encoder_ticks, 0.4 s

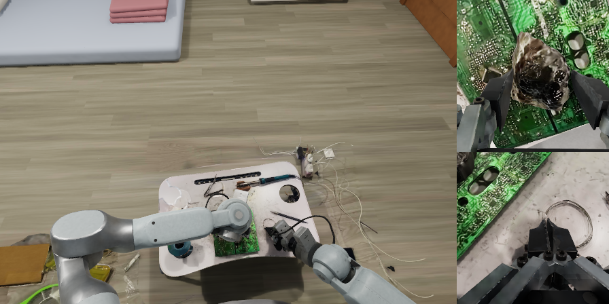R joints -63 46 -5 115 33 -37 2, 405 -85 257, 55 45 -70, 64 -77 0, 2. L joints -11 -59 68 -105 -140 26 -70, 392 33 278, 13 -5 -99, -32 -95 0, 53. Camera 133 72 1219, 55 -3 -84, -5 -100 0
1332,2568,1988,3351,2420,1631,2076,2,1925,1380,2825,856,459,2349,1251,53

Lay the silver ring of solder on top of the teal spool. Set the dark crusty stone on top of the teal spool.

1331,2557,2006,3392,2439,1591,2085,0,1899,1388,2812,829,418,2349,1222,12
